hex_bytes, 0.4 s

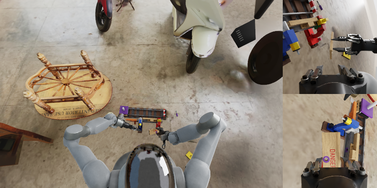R 129 1388 337, -39 83 39, -14 -48 87, 48. L -29 1323 326, 80 57 -18, 48 -80 -36, 40. Camera 1541, -1 88 47, 100 1 0

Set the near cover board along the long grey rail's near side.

9B484B8337E08AD669F8780B807800800800800963
